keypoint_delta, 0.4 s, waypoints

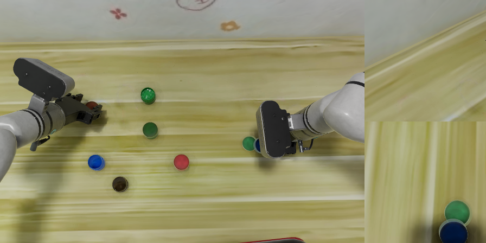R 213 830 161, -12 99 3, -11 -4 99, 34. L -209 792 228, 24 87 43, 87 0 -49, 46. Camera 863, 0 97 23, 100 0 0

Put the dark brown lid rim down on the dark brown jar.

R500484500499499509501500493 L500500500504500498496500502
